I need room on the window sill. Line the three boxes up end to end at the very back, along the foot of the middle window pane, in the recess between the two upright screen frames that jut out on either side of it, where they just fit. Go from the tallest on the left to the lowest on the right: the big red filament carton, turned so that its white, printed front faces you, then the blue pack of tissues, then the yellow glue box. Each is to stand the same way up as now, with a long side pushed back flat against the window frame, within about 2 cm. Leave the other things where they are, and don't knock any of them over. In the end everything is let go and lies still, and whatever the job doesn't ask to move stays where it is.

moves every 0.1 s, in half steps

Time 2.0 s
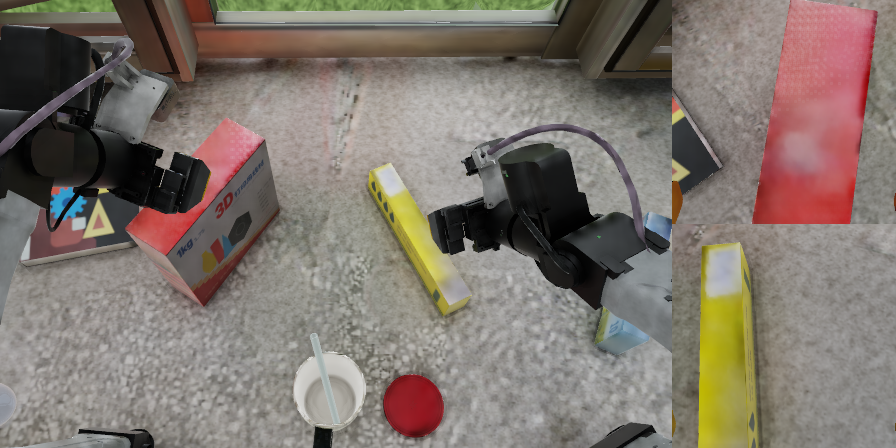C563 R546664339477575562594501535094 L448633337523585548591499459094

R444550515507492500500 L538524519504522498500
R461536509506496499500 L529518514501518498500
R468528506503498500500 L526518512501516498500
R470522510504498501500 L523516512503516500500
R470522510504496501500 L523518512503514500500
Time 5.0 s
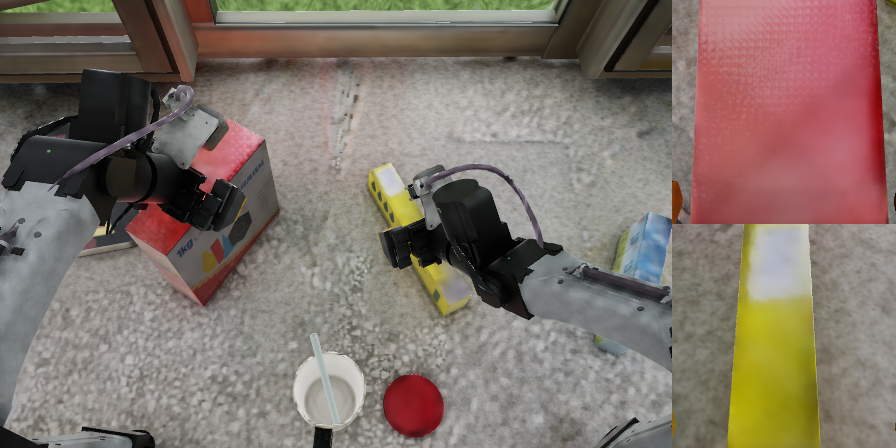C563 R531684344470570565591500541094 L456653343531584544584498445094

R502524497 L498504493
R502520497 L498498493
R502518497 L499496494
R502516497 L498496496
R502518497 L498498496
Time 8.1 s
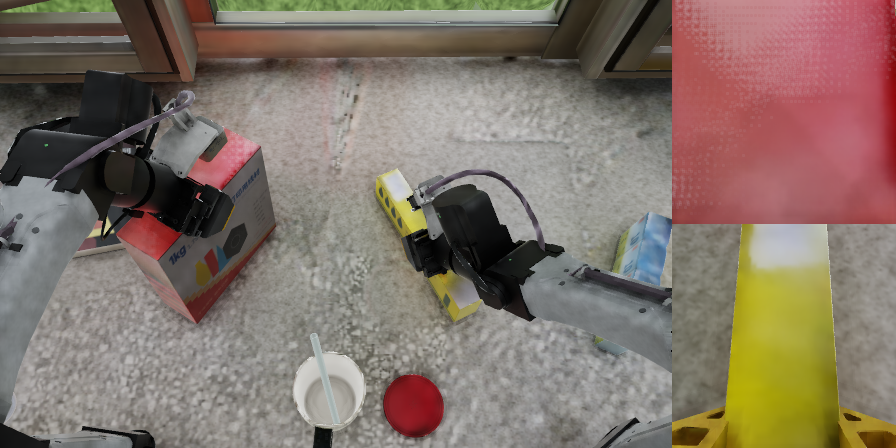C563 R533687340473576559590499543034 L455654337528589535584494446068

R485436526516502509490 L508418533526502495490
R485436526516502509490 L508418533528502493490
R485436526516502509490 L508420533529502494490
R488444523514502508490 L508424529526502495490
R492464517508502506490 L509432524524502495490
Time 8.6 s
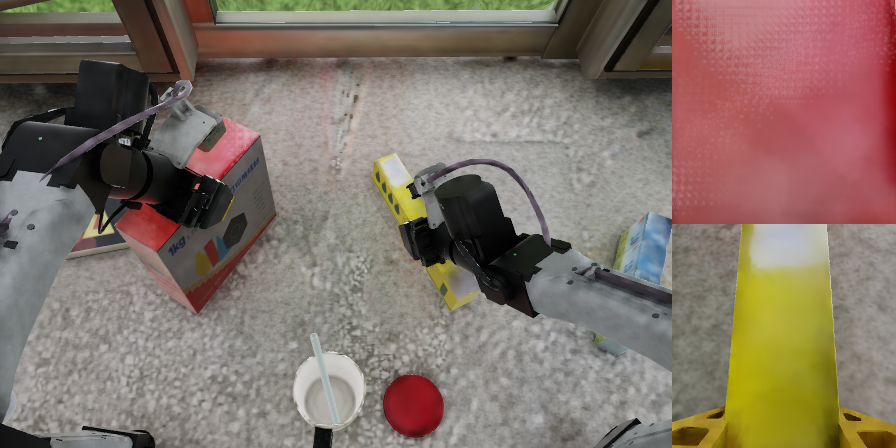C563 R532680343470572563590500543034 L455650340529587539584496446068

R498486506 L507448518518502496490
L504466508512502497490
L503480500507502498490
L504486495
L504486495
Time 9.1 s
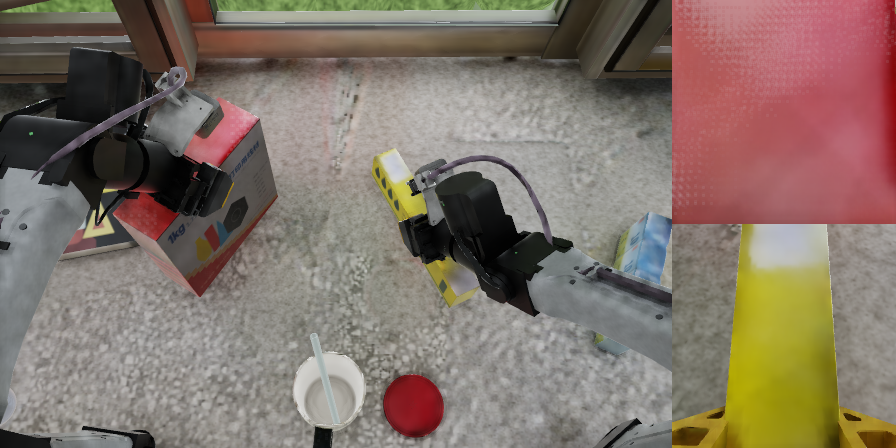C563 R532679343470571564591500542034 L456646342530585543584498446068

R514496508500492500490 L506486499506508499490
R525490516500482500490 L506486505506516499490
R539482524500466500490 L512488511506528502490
R544476528502454501490 L515490516506538502490
R540472527502442504490 L515500524505544504490
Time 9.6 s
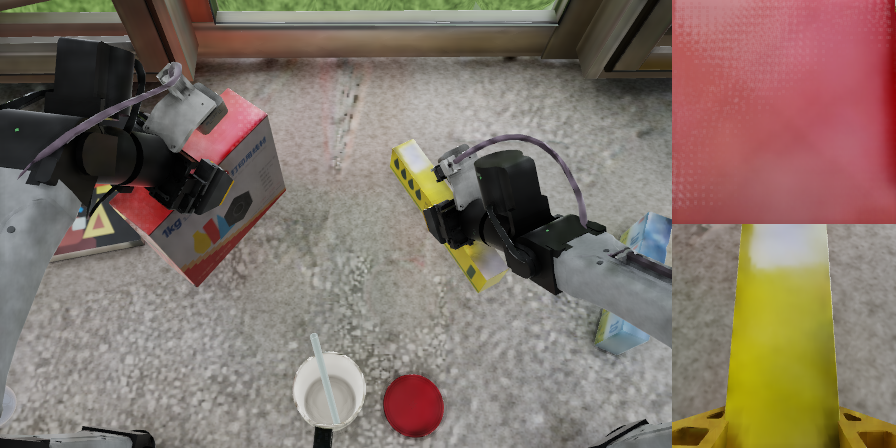C563 R542678348467573560587499549034 L458640342536582544577501436068

R532472524502434504490 L514514528502546504490
R528476523504430505490 L513524530501548506490
R525484524505428506490 L515526526499548504490
R527502520501428506490 L517520528500548503490
R528508519500428507490 L520516527503550500490
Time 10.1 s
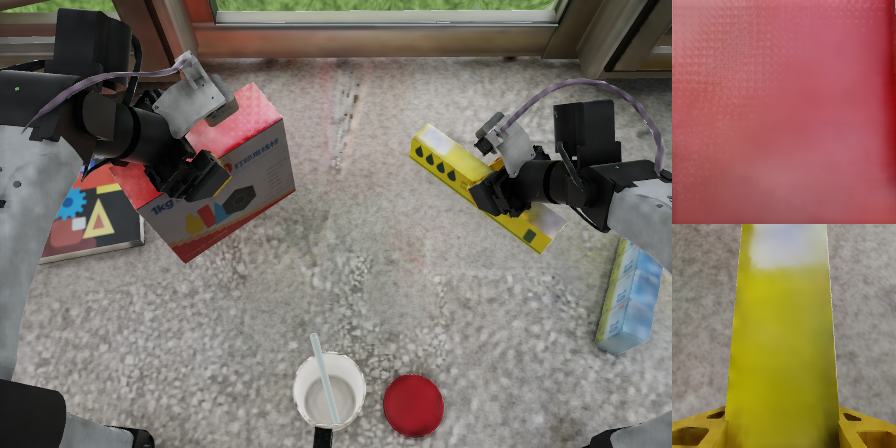C563 R555672356451574545568500574034 L460639346543583536557506418068

R528504523503428510490 L520514527504550498490
R530500527509428512490 L521516526504550498490
R532502531512430514490 L520520523502550497490
R533504532512432514490 L522522521501552496490
R537512535512434517490 L522524521500552493490
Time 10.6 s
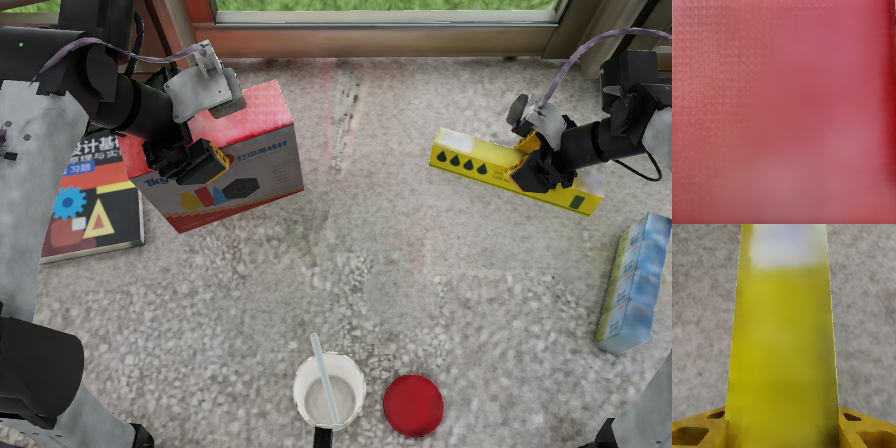C563 R567671361438576520537506593034 L462638350550583527532511406068

R538518536514434515490 L523526522499552492490
R535542536515440516490 L524536521497550490490
R528558533517448518490 L522542517496546489490
R519566524512458517490 L520546513491540488490
R505550514508472516490 L518540506490528487490
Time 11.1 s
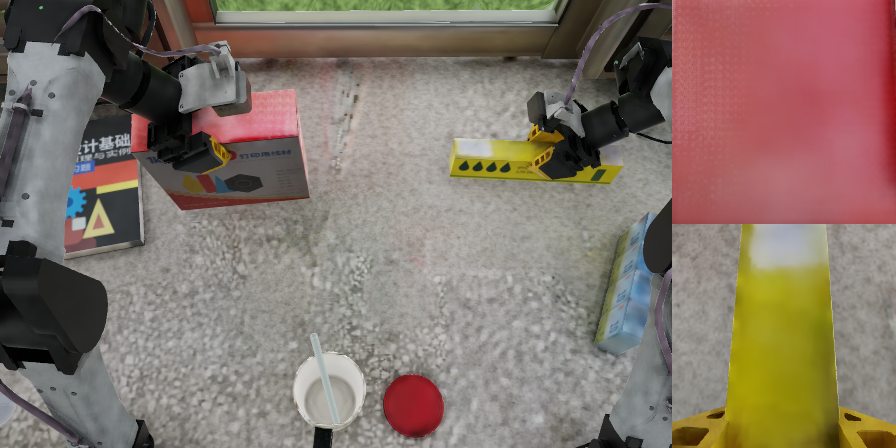C563 R577677368434575503507502600034 L465640354553583515507513401068

R495546506505484516490 L516542502487518488490
R490544500502490517490 L513544500485514486490
R490548497498494516490 L514546498482512487490
R489556494492498517490 L514550498481510488490
R487558490490498517490 L514548495480508487490
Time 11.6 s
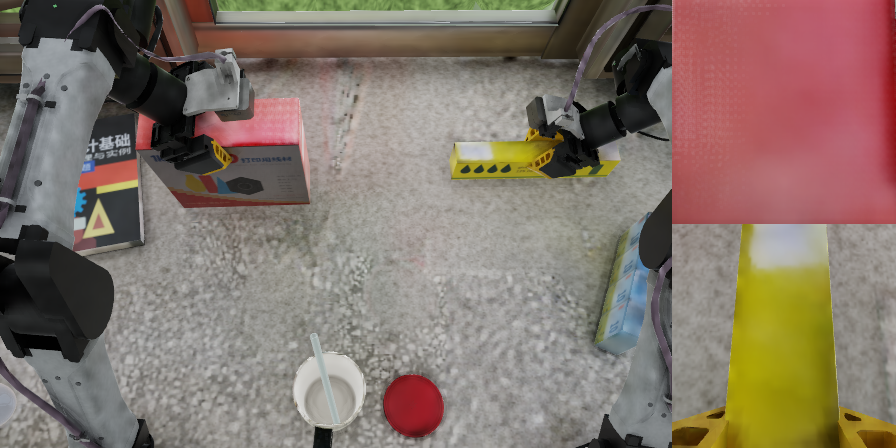C563 R578679370434575504501495600034 L465644355553584511502512401068

R488562486485500516490 L513546492480506487490
R488562483485500516490 L513546492480506487490
R486562482485500516490 L513550490478506489490
R487560480484500518490 L513556490476506489490
R487554480484500518490 L513554490477504488490
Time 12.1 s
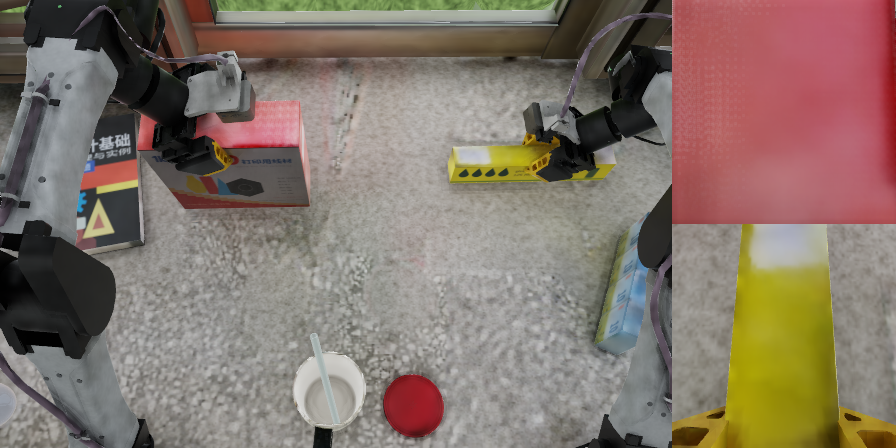C563 R578682370434575504500495600034 L465645356553584510501511401068

R487550480485502516490 L513550490477504488490
R486546482485502516490 L512546487478504489490
R487542480485502516490 L514546485477504488490
R486536482485502516490 L514546485477504488490
R486536482485502516490 L514546485477504488490
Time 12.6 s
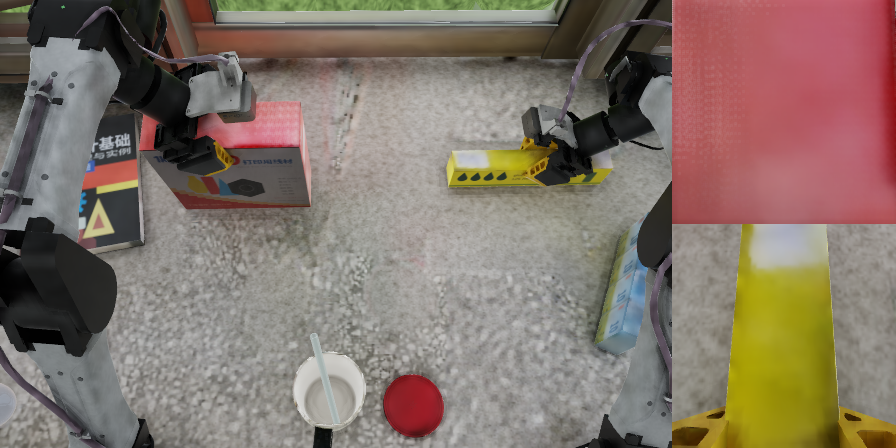C563 R577685370433574502500497600034 L465647356554584509500510401068

R488532486488502516490 L511542486478504489490
R492522491492500511490 L510530487484502491490
R495508496497500508490 L506510489492500494490
L504494495
L501490498
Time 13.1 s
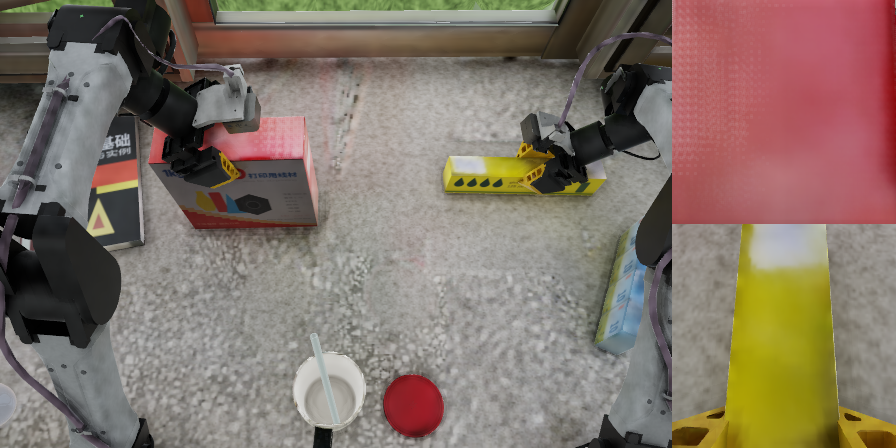C563 R577688368429570500502501600034 L466653354557582501499501400068

R496502499 L501490498
R496502499 L498492499
R497502500 L498494499
L498494499
L500494497
L501504498497500500490
L500514497494500501490
L501520498493500502490
L501526498490500503490
L500530497490500503490
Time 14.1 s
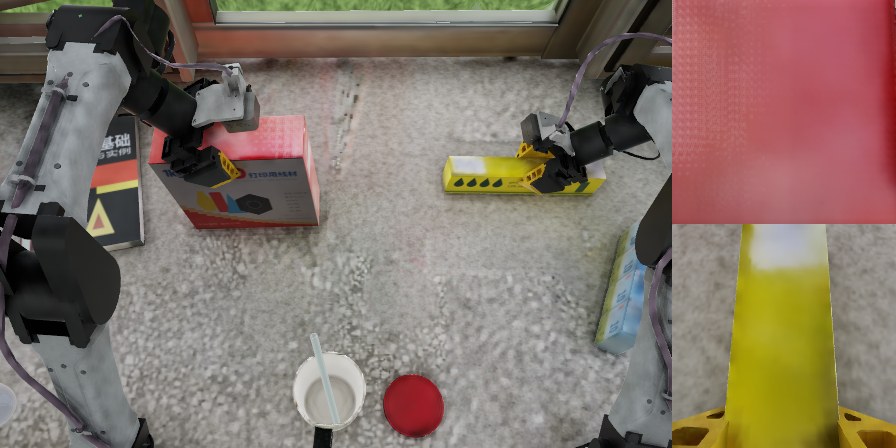C563 R576688368428570500501501600034 L466652354557582501499501400068

L500532497490500503490
L501532498490500503490
L500526500493500502490
R500502500501500498540 L500524503493500502527
R500502500501500498540 L500524503493500502527
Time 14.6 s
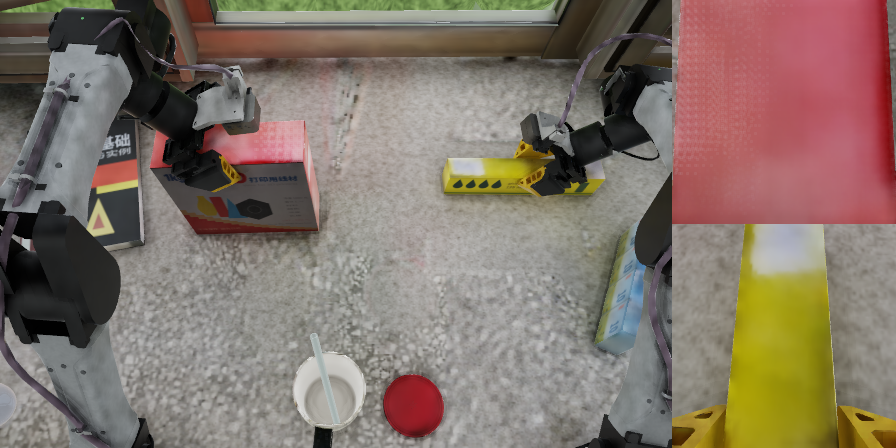C563 R576689368428569500501501600058 L468652354560580499499500400082

R501500498500500497532 L500524503495500504522
R504496498 L485538504494500515500
R504494498 L480542503493500520500
R504494501 L480540500493500520500
R504494498 L482540501492500517500
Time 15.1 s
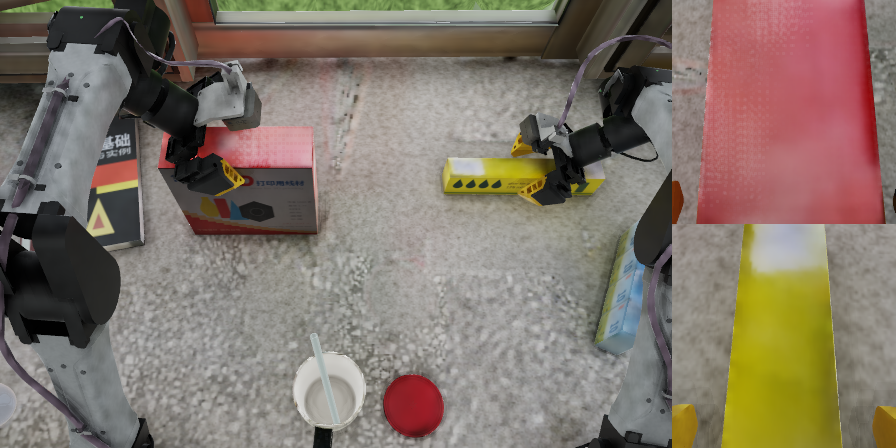C563 R576689368427569500501502600075 L468652354562579500499501400093

R504496498 L484536501494500515500
R504470498502500497520 L489504502499500512500
R504444498501500498520 L493470500505500504500
R503408500504506498509 L496418502522498497500
R504378508510514497500 L500380500537496487500
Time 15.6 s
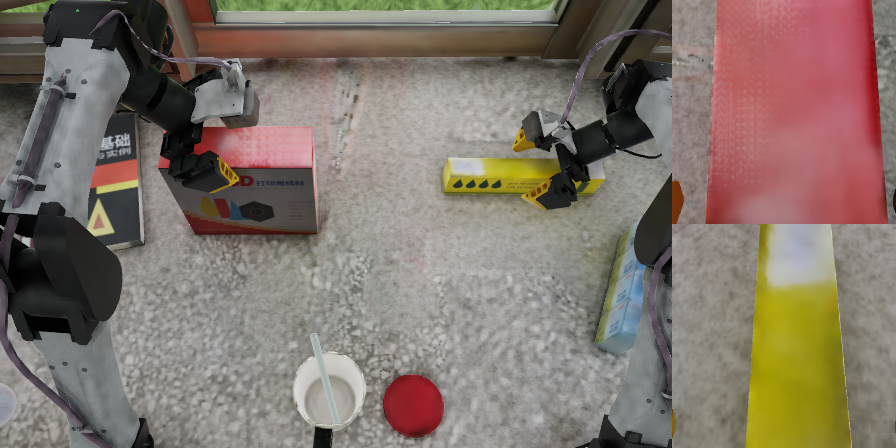C563 R576685367428569498502506600094 L467650355558582502499502400093

R503388502510528497500 L501378486538484483500
R504402498511538496500 L499376474537472477500
R502434484503546500500 L497416463522460474500
R500462473492550504500 L497464463506454475500
R503480470486552505500 L498502466495452474500
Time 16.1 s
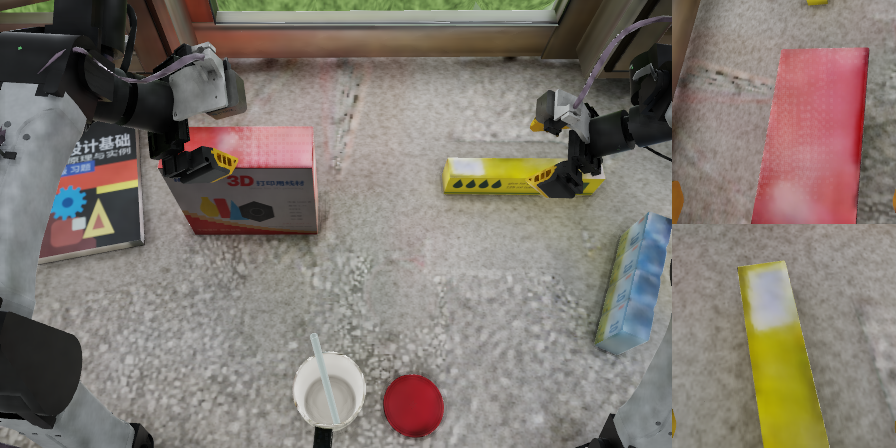C563 R576672366432570520524496597094 L467635353563571532518527405093

R504484468486554505500 L496516465489450474500
R507482470489554504500 L495510459491448476500
R507480470489554504500 L495502454492446477500
R506484472488554503500 L496494445494446478500
R506490472488554503500 L498494439496446479500
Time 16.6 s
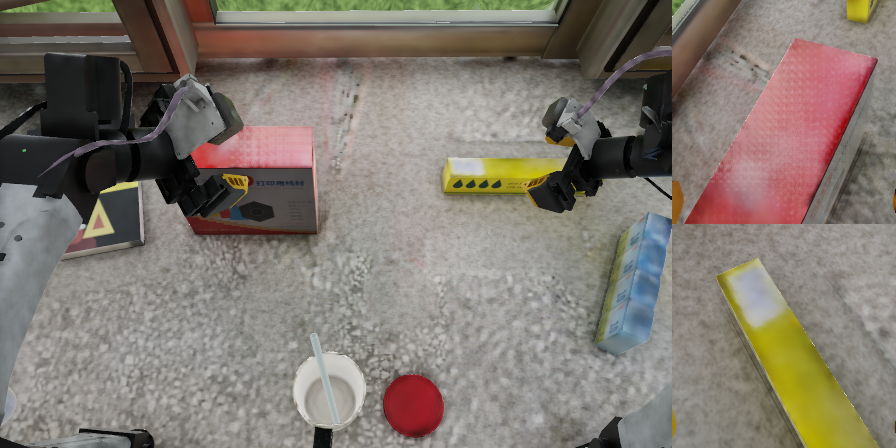C563 R577671362441570540554497584094 L466637346559562552549523416093

R508494473489554504500 L494496438497444480500
R503494472490554503500 L489498437497442480500
R500496473490552503500 L485512444497442480500
R501496476492552501500 L483522450499440482500
R502498477493554502500 L480544460499440482500
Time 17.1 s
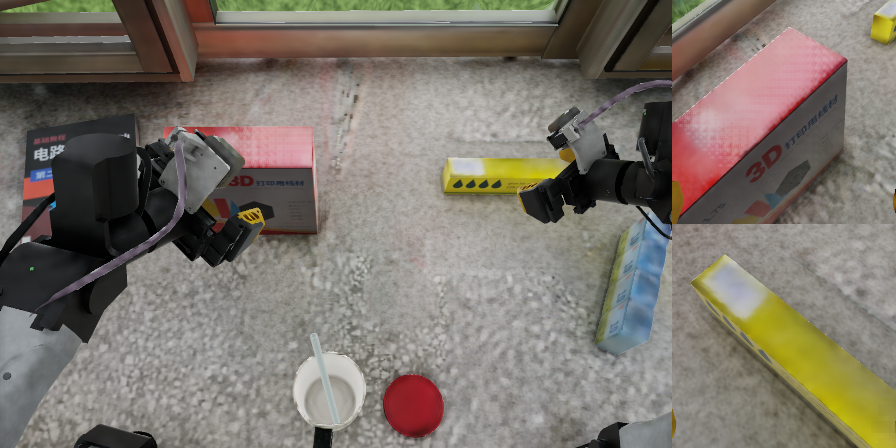C563 R578671357455570555577499563094 L467639333547555569574518435093

R505500476494554501500 L477558470499438482500
R507500478494554501500 L474572485499436482500
R510500480496556499500 L471580496500436480500
R512504484497554500500 L468584506502436481500
R514506485497554500500 L466586509503438482500
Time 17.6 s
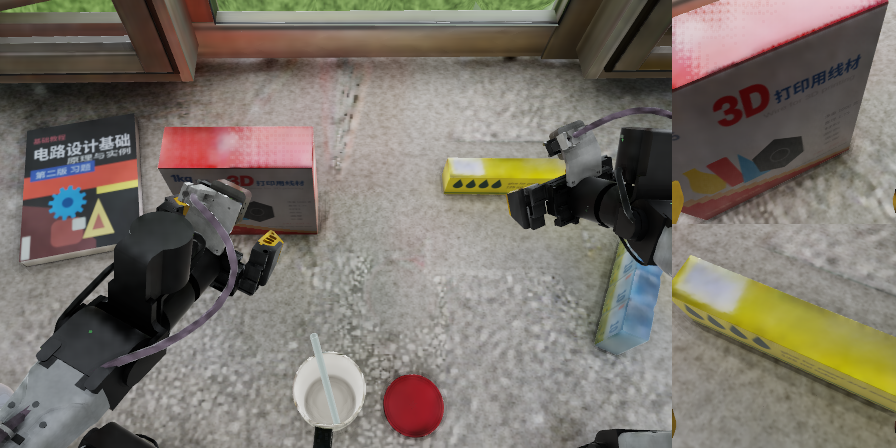C563 R577672353473572564593501538094 L467654330530549582592510461093

R514504488498544499500 L467564511502450487500
R514506491500540500500 L468572509500454490500
R514506495504538498500 L473574512504456491500
R512510494501538498500 L476582509504458491500
R510526500501536498500 L473590512502462494500
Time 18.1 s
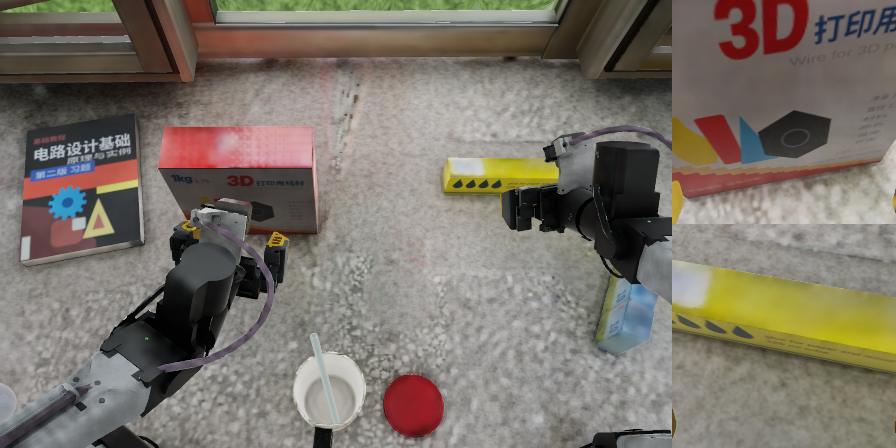C563 R578676352488573568599501517094 L466669334513545589599504484093

R512538511504536498500 L474584518502468494500
R512554514500532497500 L477582520501472496500
R512558504494526498500 L479562512500480497500
R510556503494518498500 L480552507500484500500
R506546505497512498500 L482542507501488498500
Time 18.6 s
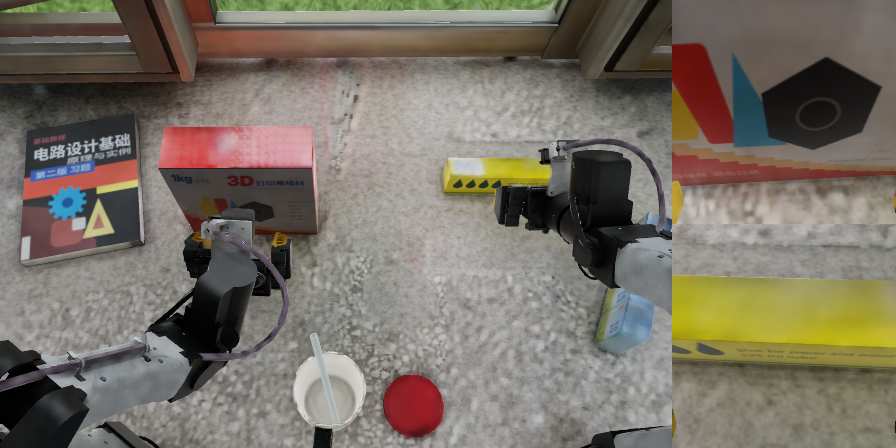C563 R579683355497571570600501502094 L465682338505543590600501494093

R504548505497508498500 L484544505499490502500
R502546501495506496500 L482540501499492502500
R500538500495504496500 L482530501499492502500
R500532500497504498500 L480524503499492502500
R500528500 L480522503500492500500
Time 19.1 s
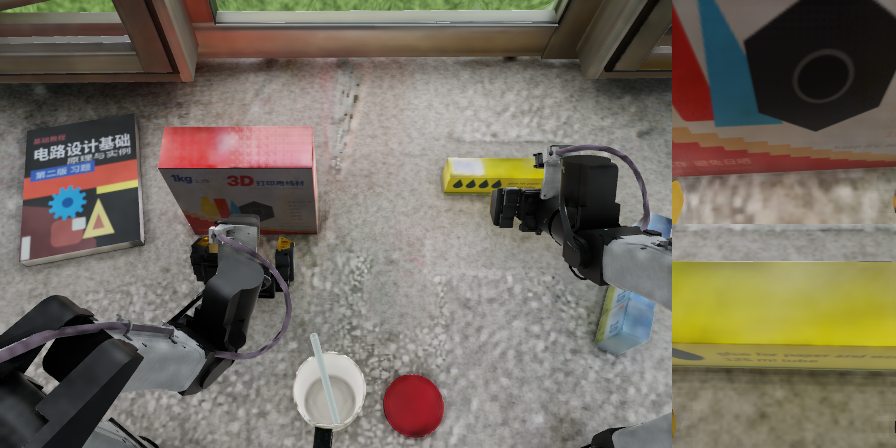C563 R580688357499571570600501501094 L465689339504544590600501495093

R500528497 L482518504500492500500
R500530497498504496500 L482520501500492500500
R501528498498504496500 L483518502500492500500
R501524496495504496500 L482514501500492500500
R500518493 L483508500500494500500
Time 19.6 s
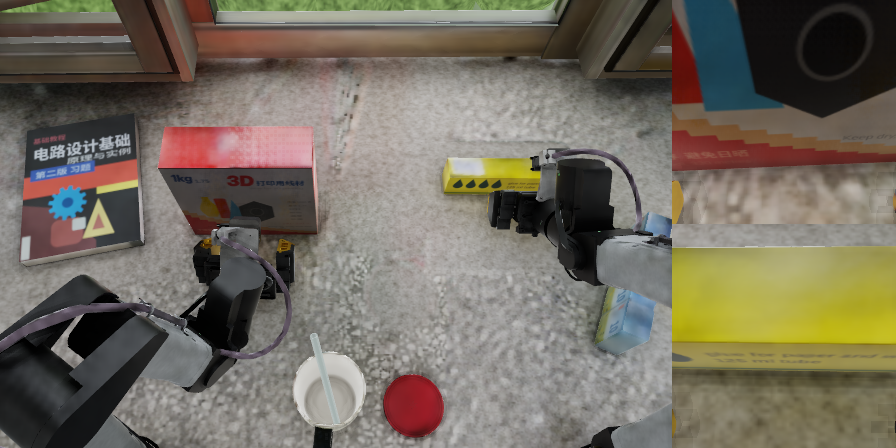C563 R580691358499571570600501500094 L465692340503544590600502496093

R499514494 L483498500503494500500
R499512494 L483498500503494500500
R499512494 L484502498500494500500
R499512494 L484504498500494500500
R501512496 L487502498
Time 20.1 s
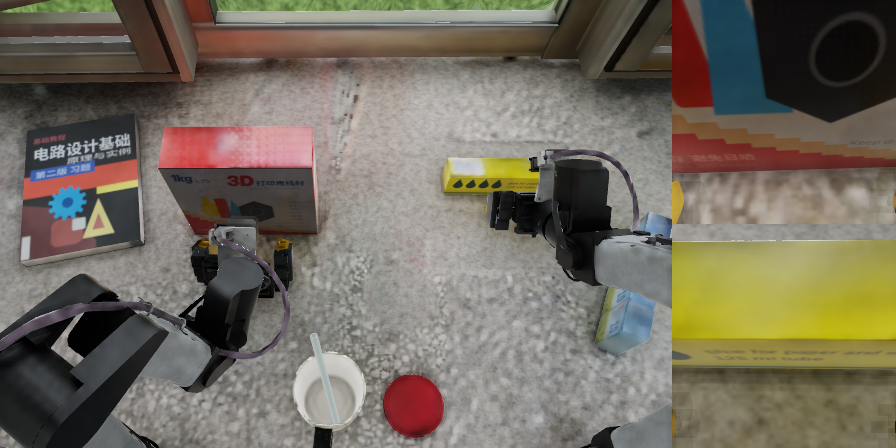C563 R579692358500572569600501499094 L464692340502544590600501497093

R502508497 L490502497
R502506497 L493500500
L497498500
hold
hold
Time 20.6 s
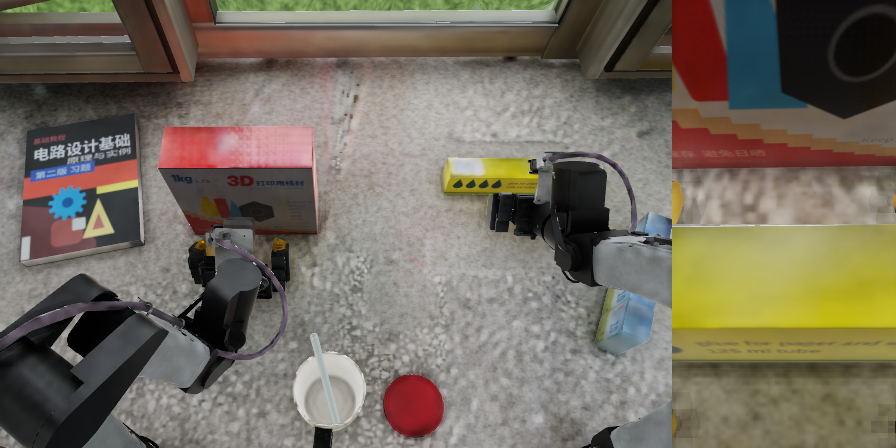C563 R580693357501573569600500498094 L463692340501543590600501499093

hold
hold
R498498519503500500500 L502500511
R500498537504500501500 L502500521
R499494562507498500500 L501496538
R499476589514498501500 L509488552
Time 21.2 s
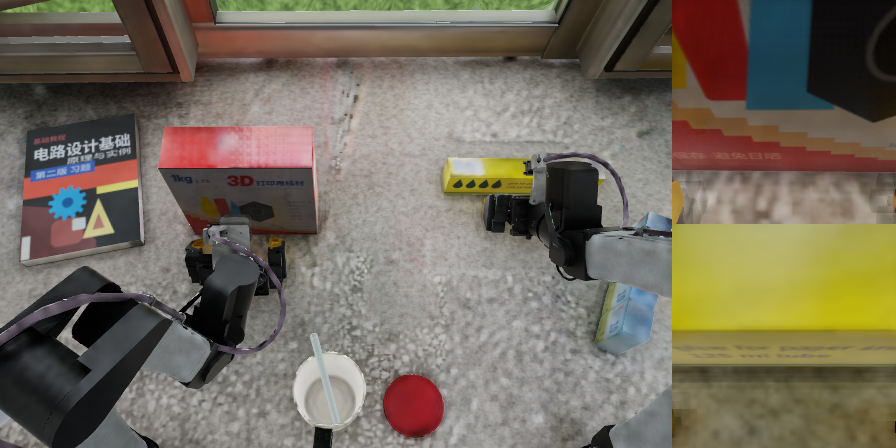C563 R580697360501574567600500498094 L461694343498544590600501502093

R500464607517500500500 L513486562504506498500
R503466610517498500500 L515490564502508501500
R504466595516498499500 L514490558502508501500
R504466595516498499500 L512482564504506501500
R506466602516498499500 L510480570504506501500
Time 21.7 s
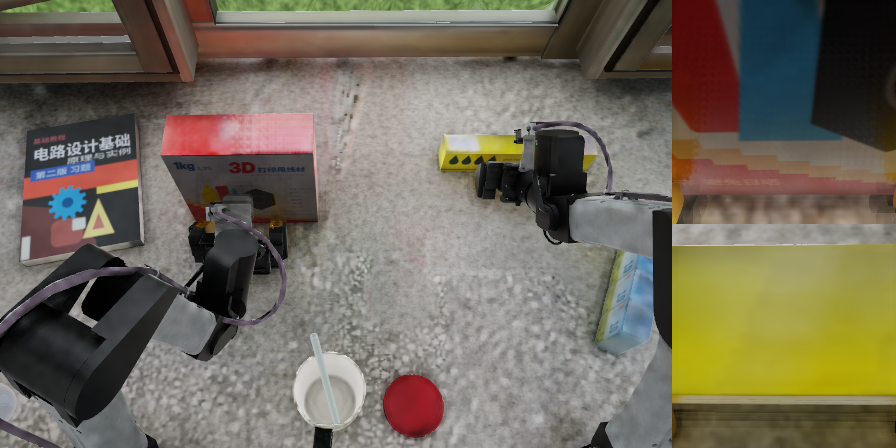C563 R578697376501570571600500499094 L461695351499546589600501501093

R508466593514498501500 L511480566506506499500
R511468593514498501500 L511478568506504499500
R513470597513498500500 L510478570506504499500
R513472590513498500500 L508478566506504499500
R513472590513498500500 L506476569506504499500
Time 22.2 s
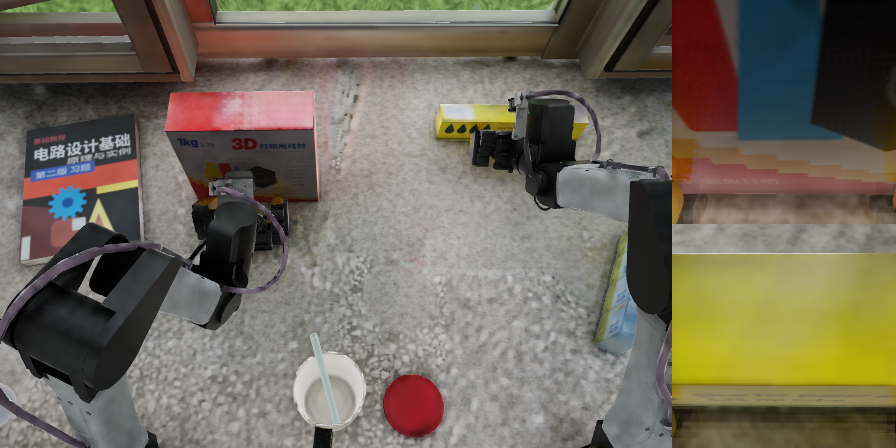C563 R578696392501566575600500499094 L461695361499546589600501501093

R514472595513498500500 L507478570506504499500
R514472588512498501500 L507476568507504500500
R516472589512498501500 L506476569507504500500
R514472595512498501500 L505478571506506502500
R513470587513498500500 L505476566507504500500
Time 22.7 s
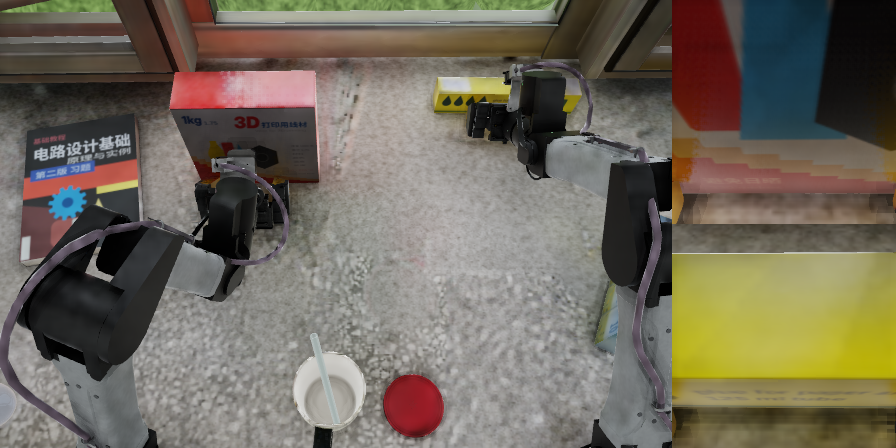C563 R578696408502563578600500498094 L461695371499547588600501500093

R514470585514498501500 L504476568507504500500
R514472585513498500500 L504478565506504499500
R515472584512498501500 L504476565506504499500
R517474558510498500500 L503476550507504500500
R517472550510498500500 L504476545507504500500
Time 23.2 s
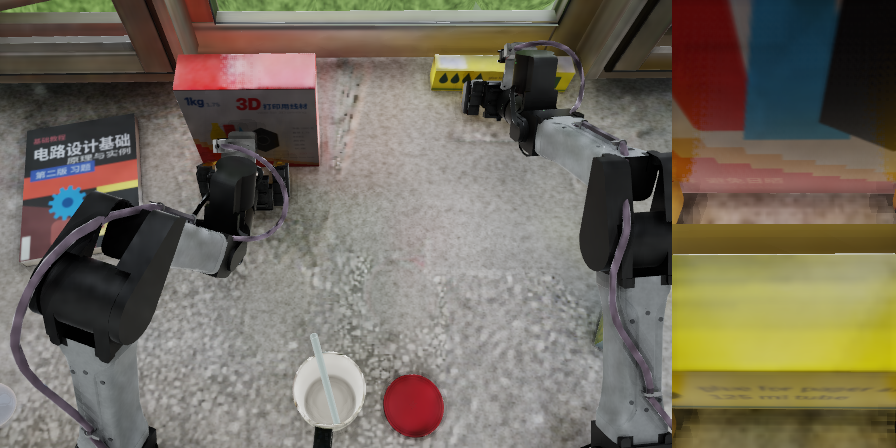C563 R577696420502559580600500498094 L461695378500547588600500500093

R517472548510498500500 L505476544506504502500
R517472550510498500500 L504476545507504500500
R518476543507498500500 L502476544507504500500
R519476539507498500500 L503476540507504500500
R519476534507498500500 L503476537507502500500
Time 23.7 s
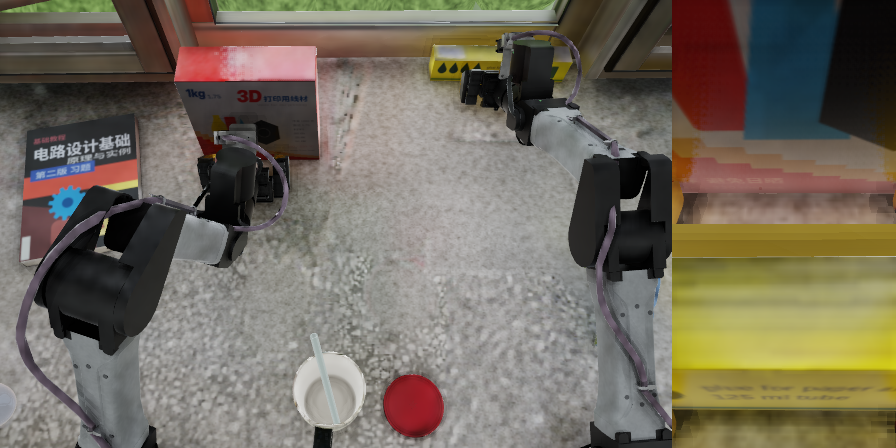C563 R577696427502558582600500498094 L461695382500547588600500500093

R519474534507496500500 L503476537507502500500
R519474534507496500500 L503478537507502500500
R518474533507498500500 L503478537506502502500
R518476526507498500500 L502478531504502501500
R518476519507498500500 L501476528504502501500
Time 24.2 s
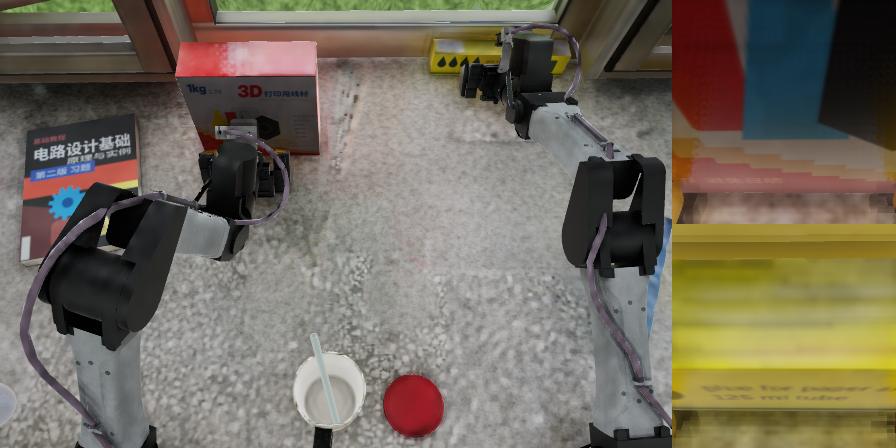C563 R577696430502557582600500498094 L461695384500547588600501500093

R518476516506498499500 L501476526507502500500
R516476515506498499500 L502476524507502500500
R516476515506498499500 L502478524507502500500
R518476513506498499500 L500478523507502500500
R516478512 L502478521507502500500
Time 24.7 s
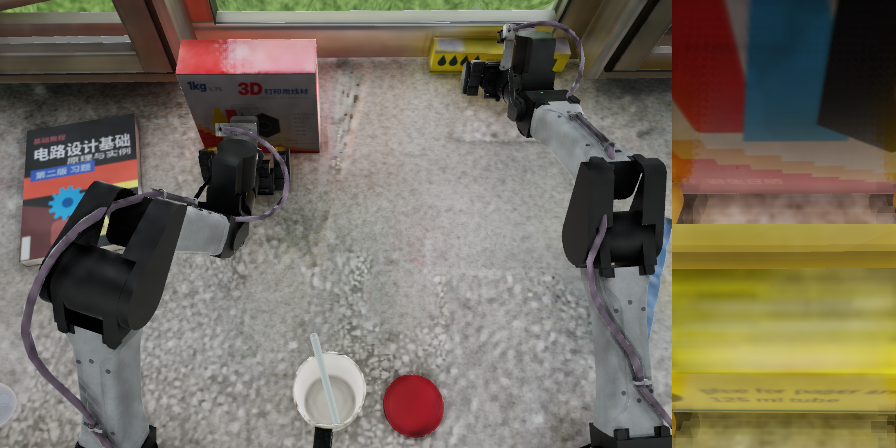C563 R578694431502556583600500498094 L461695386500547588600501500093

R511486508 L501480516506502499500
R504492505 L503484510
R500494503 L502486507
R502494501 L503490502
R502494501 L503492502
